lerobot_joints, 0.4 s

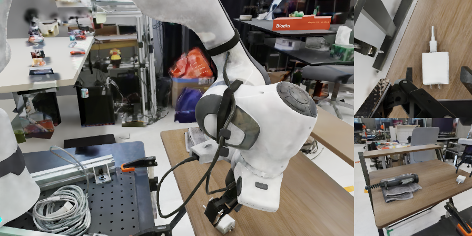R joints -6 31 -10 -120 26 135 26, 501 -95 26, -16 29 -94, 88 47 0, 68. Camera 328 -527 497, 13 89 -44, 99 -14 0
{"j1.pos": -5.6, "j2.pos": 30.7, "j3.pos": -10.0, "j4.pos": -120.4, "j5.pos": 25.7, "j6.pos": 135.1, "j7.pos": 26.3, "grip.pos": 76}

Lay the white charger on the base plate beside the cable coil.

{"j1.pos": -5.6, "j2.pos": 33.5, "j3.pos": -8.9, "j4.pos": -120.6, "j5.pos": 27.3, "j6.pos": 138.1, "j7.pos": 25.2, "grip.pos": 76}
